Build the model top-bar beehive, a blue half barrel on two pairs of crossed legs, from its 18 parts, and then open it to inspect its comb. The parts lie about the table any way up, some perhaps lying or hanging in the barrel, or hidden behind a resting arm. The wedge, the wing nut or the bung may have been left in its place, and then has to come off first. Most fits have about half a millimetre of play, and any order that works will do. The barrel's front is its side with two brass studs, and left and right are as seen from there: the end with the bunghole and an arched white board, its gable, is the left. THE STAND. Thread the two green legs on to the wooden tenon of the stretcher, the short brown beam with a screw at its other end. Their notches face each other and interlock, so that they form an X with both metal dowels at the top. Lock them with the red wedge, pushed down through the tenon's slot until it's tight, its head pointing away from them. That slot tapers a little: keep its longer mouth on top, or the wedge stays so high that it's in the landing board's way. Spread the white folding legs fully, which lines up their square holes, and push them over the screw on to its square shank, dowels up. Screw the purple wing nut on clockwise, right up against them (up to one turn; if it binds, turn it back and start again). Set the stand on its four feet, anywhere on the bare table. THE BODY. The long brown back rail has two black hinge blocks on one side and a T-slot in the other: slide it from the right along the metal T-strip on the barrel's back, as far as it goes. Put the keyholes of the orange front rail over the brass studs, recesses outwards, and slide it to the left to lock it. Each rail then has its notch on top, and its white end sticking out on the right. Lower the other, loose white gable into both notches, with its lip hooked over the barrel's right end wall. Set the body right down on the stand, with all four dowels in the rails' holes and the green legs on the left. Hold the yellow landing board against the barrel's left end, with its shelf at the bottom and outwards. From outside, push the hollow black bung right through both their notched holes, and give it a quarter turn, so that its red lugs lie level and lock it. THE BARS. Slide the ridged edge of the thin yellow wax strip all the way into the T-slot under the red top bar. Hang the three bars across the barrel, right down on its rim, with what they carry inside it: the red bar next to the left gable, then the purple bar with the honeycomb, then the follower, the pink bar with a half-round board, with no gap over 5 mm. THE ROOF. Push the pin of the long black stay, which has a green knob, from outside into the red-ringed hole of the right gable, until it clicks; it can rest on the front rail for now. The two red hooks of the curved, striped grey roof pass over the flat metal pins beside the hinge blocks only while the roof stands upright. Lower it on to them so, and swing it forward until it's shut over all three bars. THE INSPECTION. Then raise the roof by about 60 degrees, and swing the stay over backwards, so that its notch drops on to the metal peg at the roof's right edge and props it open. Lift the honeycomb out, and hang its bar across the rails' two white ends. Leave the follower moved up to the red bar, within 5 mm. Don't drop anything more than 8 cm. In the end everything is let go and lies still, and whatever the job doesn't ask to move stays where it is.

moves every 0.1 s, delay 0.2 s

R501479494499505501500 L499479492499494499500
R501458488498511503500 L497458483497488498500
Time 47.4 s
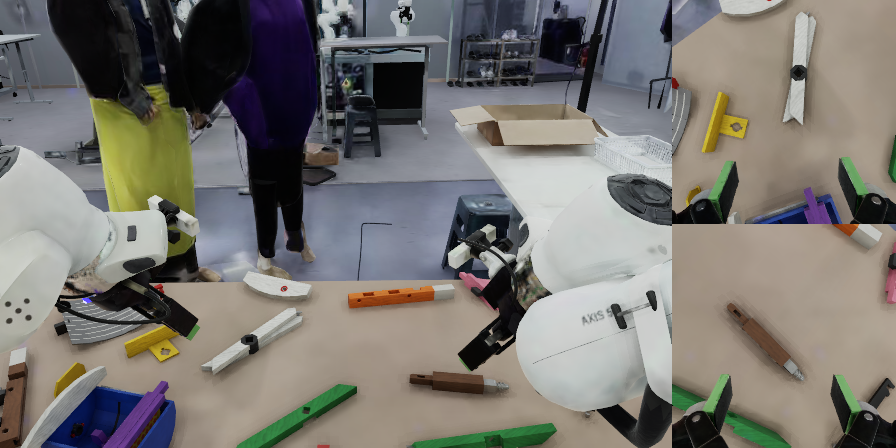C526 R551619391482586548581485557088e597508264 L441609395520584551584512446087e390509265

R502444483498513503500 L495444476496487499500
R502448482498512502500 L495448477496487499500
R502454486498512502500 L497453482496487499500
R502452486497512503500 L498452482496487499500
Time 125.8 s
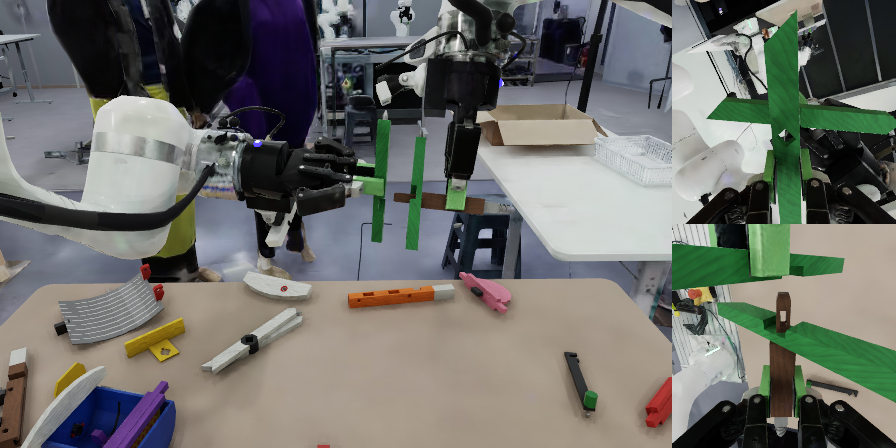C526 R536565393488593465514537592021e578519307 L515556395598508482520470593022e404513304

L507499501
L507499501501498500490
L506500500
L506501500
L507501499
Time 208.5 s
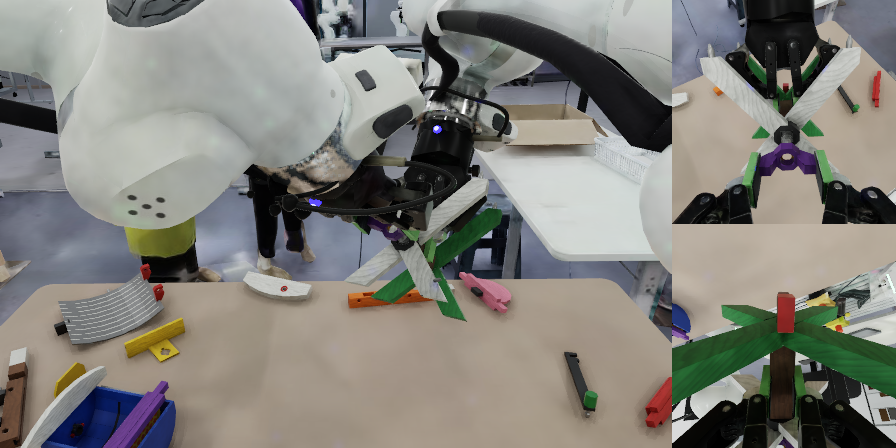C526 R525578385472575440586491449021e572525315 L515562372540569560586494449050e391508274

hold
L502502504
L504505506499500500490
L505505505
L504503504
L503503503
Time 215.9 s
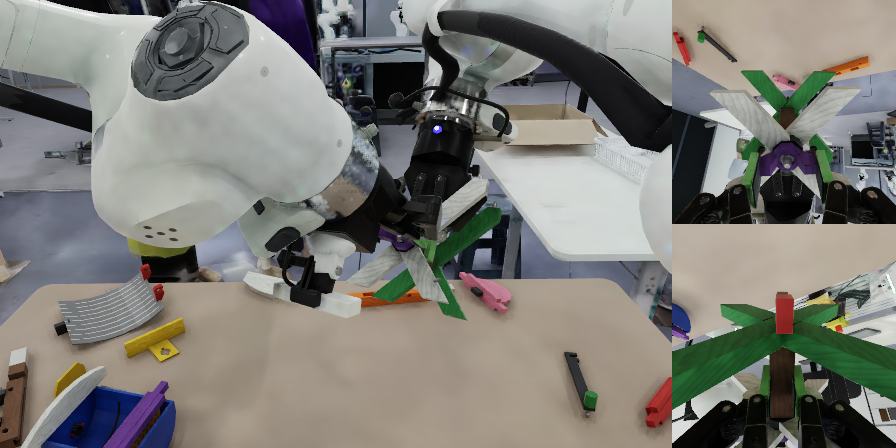C526 R525578385472575440586491449021e572525315 L519566377544568559416508554050e391508282

hold
hold
hold
L500501499500500500514
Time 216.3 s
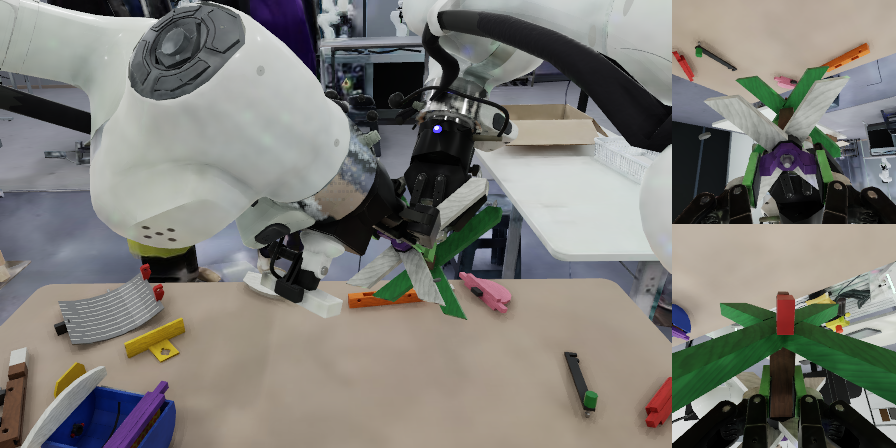C526 R525578385472575440586491449021e572525315 L519566377544568559419501559050e391508283

L500501499500500500512
L500501500500500500512
R503502501 L500499501500500500506
R504503501 L499496503
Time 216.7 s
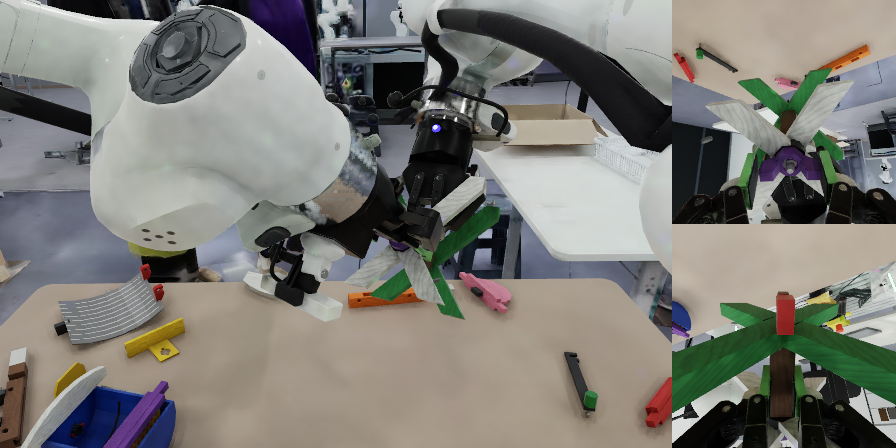C526 R524578384472575440586492449021e572525315 L519567376544568559419501559058e391508283

R502502501 L499497503
L499497503
L499497502
L499496502
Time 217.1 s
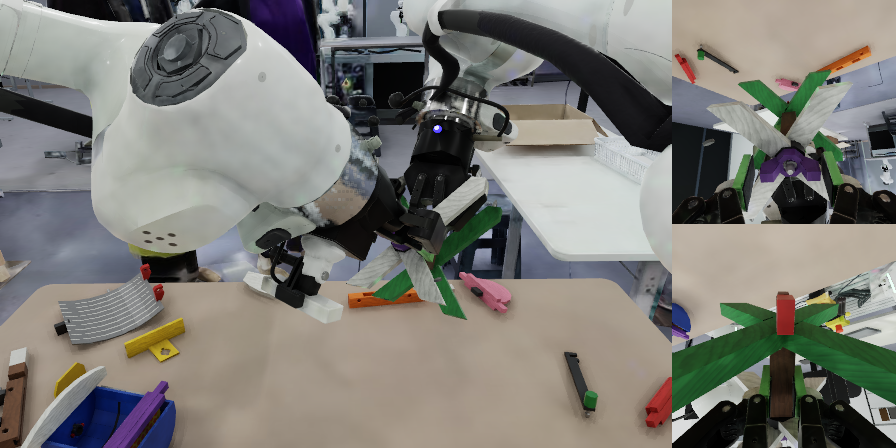C526 R525578385472575440586491449021e572525315 L519568376544568558419502559062e391508283

L499496502
L499496502
L499496502
L499496502
L496492497
L493488492
L490485489
L489486489
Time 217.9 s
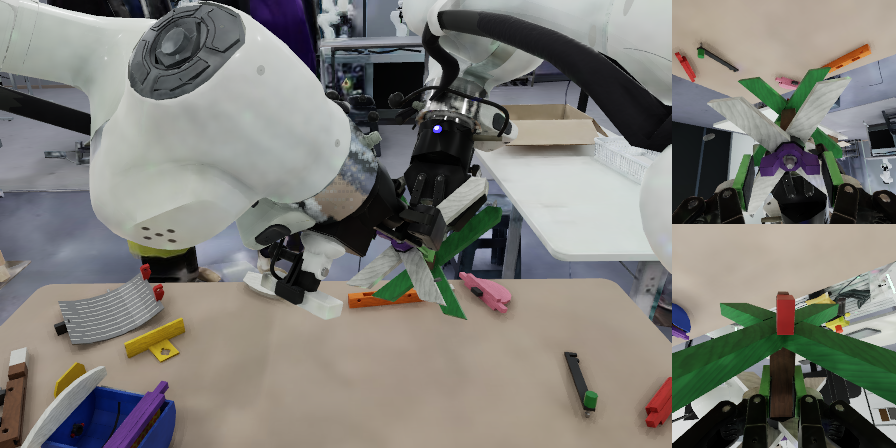C526 R525578385472575440586491449021e572525315 L518565375544568559419502559062e389508282

L494492495
L497497498
hold
hold
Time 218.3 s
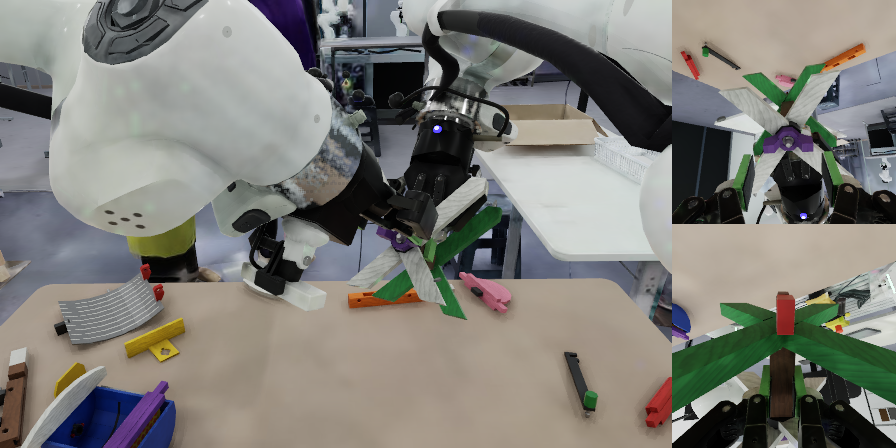C526 R525578385472575440586491449021e572525315 L516562372544568559419501559062e385508280

L500498502
L500498501
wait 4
R500503497501495501490 L487491502500496500500
R501506494503490503490 L474483502500493500500
R501508491503489503490 L466477500501492500500
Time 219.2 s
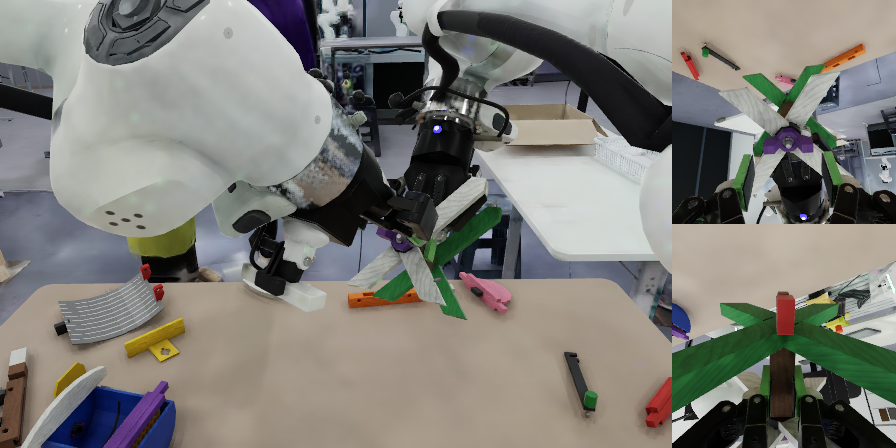C526 R525579384473575440587493451021e572525314 L515561372543568559418502558062e383508279

R501504494502494502490 L479487498501495500500
R501502495502494502490 L482490499500495500500
R500504495503491503490 L478486501500494500500
R499507492504489502490 L468478501500492501500
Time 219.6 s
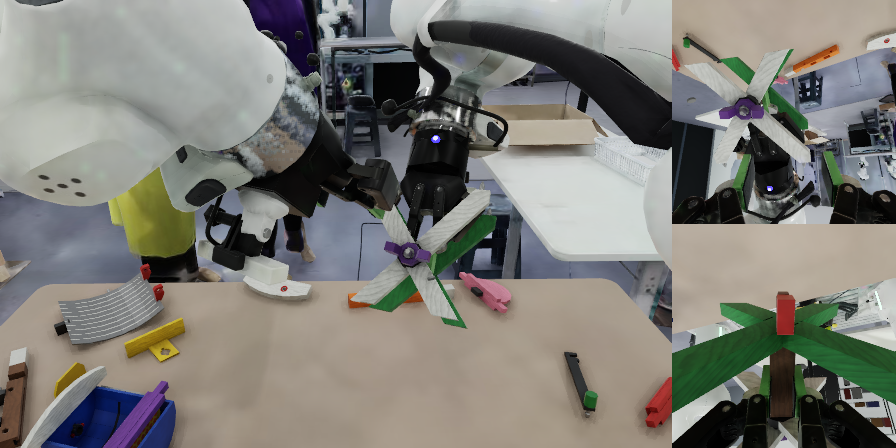C526 R525581382478576439593498463021e571524313 L505554372538568563413502550062e376510275

R499505495502493501490 L478487499500495501500
R499503495502493502490 L482490499500495500500
R499505496503491503490 L477487501500494500500
R497508494504489503490 L467478501500492500500
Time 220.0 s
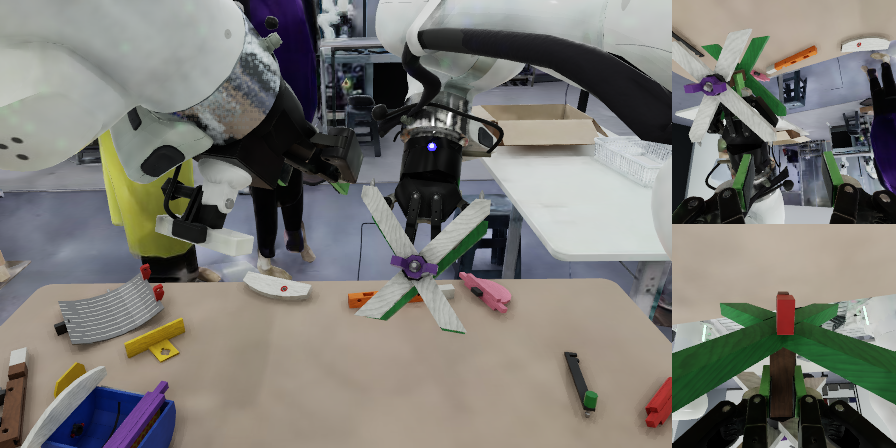C526 R525583380483578440597502475021e571523311 L495548373532568566409502542062e370511272

R497505495502493502490 L479485498500495500500
R499505497502494502490 L483489499500496501500
R498506498503491503490 L478487501500494501500
R495508496503489503490 L467478501500492500500
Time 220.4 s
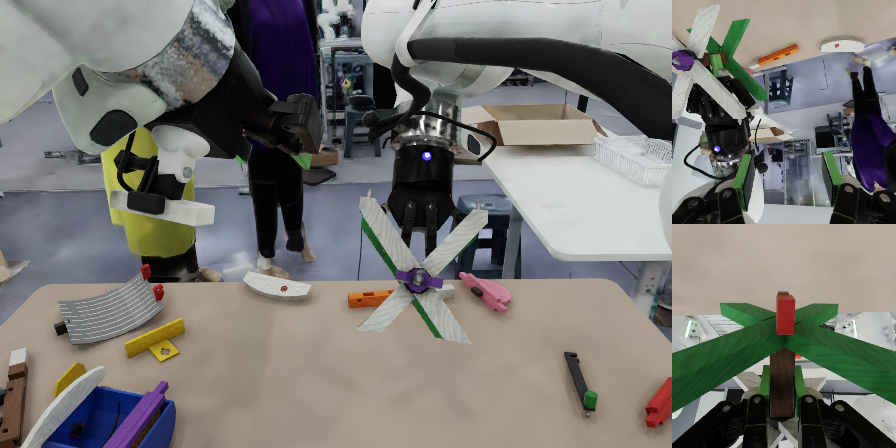C526 R524586379488580441599506488021e570523310 L485541373527568569406502535062e365513268

R496505496502493501490 L479486498500495500500
R498505499502494502490 L482489499500495500500
R496506499503491503490 L478486501500493500500
R493508497504489503490 L468478501500492501500
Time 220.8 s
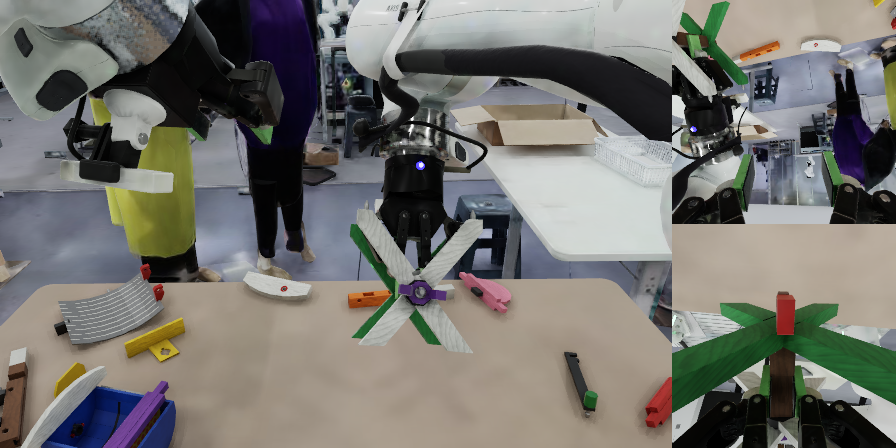C526 R522589378492582443600510501021e569523309 L476535373521568571404502526062e362515264

R495505497502493501490 L479486499500495501500
R496505499503491503490 L494497499
R494508500504486505490 L502503501
R489512500506483504490
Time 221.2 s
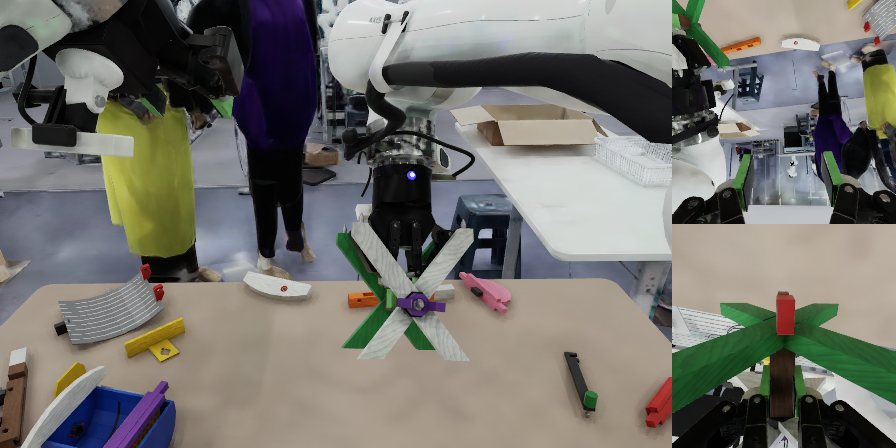C526 R520591377497584446598514516021e568522308 L467529373515568572402501519062e360516262

R488513499505483504490
R490512502505484505490
R491512503505484505490
R490511504506483504490
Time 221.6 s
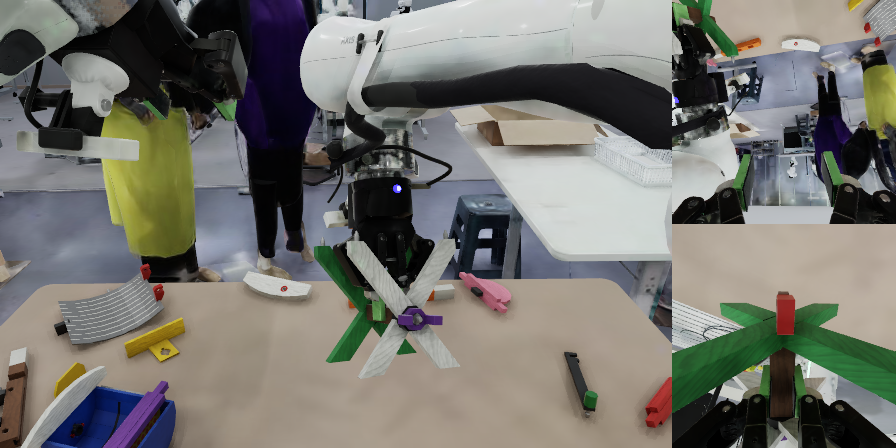C526 R515597378504588453589518541021e566522306 L468529373515568572402501519062e361516262

R488510503506483504490
R489510503505484505490
R491511504505484505490
R491511505506483505490
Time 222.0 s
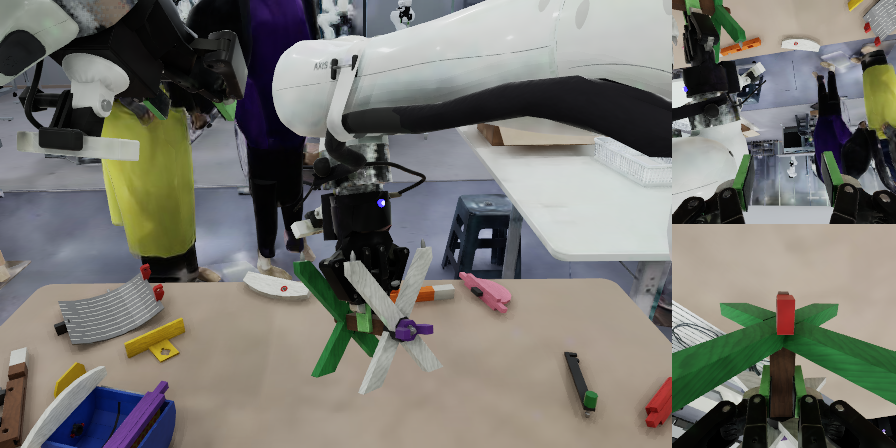C526 R510602379508592462574520564021e565522305 L467529373515568572402501519062e361516262

R489511505506483505490
R489511504505483505490
R490511505505483505490
R490511506506484505490
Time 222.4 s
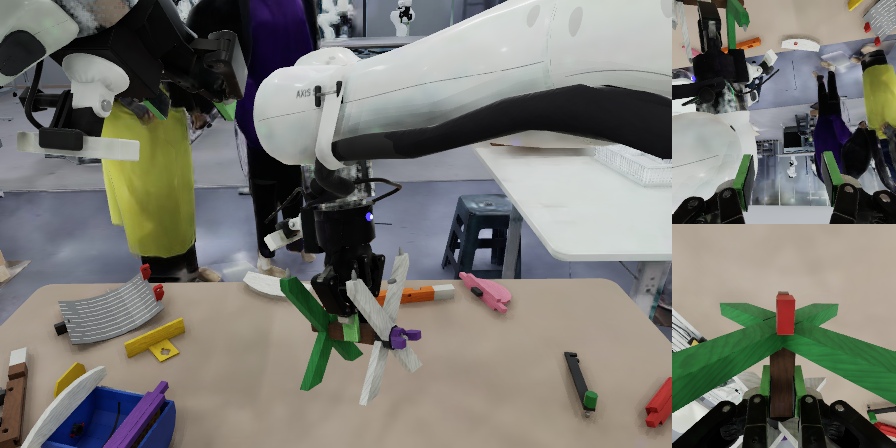C526 R505607382510595471554519582021e564522303 L467529373515568572402501519062e361516262

R489511506506484505490
R490511506505483505490
R490511507505483505490
R490511507506484505490
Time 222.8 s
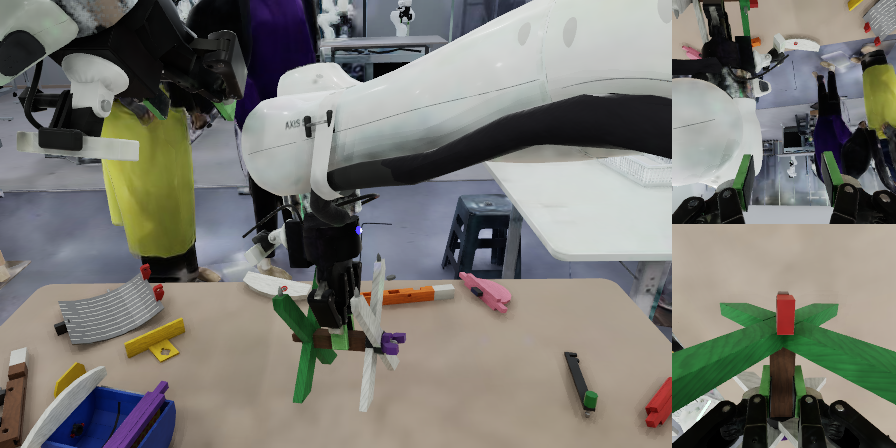C526 R500612385509598482530515594021e564521302 L467529373515568572402501519062e361516262

R490511507506484505490
R490511506505483505490
R490511507505483505490
R490511508506484505490
